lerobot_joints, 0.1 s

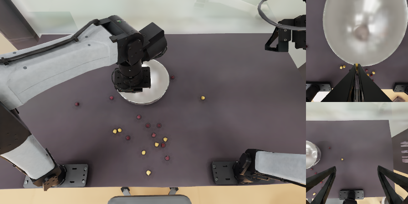R joints -14 78 99 -84 -6 -12, 279 -357 311, 47 0 -88, 0 -100 0, 98. L joints -49 106 94 -73 -6 -51, 253 48 143, 13 1 -99, 4 -100 0, 6. Camera -33 -2 617, 45 -2 -89, -2 -100 1
{"right_j1.pos": -13.5, "right_j2.pos": 77.9, "right_j3.pos": 99.2, "right_j4.pos": -83.9, "right_j5.pos": -6.3, "right_j6.pos": -11.6, "right_grip.pos": 100, "left_j1.pos": -48.7, "left_j2.pos": 105.9, "left_j3.pos": 93.8, "left_j4.pos": -73.2, "left_j5.pos": -5.8, "left_j6.pos": -50.8, "left_grip.pos": 6}

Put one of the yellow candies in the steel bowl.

{"right_j1.pos": -13.5, "right_j2.pos": 77.9, "right_j3.pos": 99.2, "right_j4.pos": -83.9, "right_j5.pos": -6.3, "right_j6.pos": -11.6, "right_grip.pos": 100, "left_j1.pos": -46.3, "left_j2.pos": 112.2, "left_j3.pos": 95.7, "left_j4.pos": -68.3, "left_j5.pos": -6.7, "left_j6.pos": -47.1, "left_grip.pos": 6}
